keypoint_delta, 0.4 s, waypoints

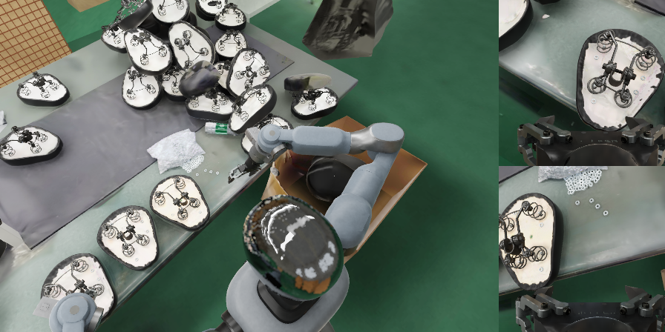R -43 1024 605, -40 92 0, 78 34 52, 102. L -525 1022 107, -39 91 9, 22 0 98, 103. Camera 1228, 0 84 55, 100 0 0

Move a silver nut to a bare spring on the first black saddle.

done
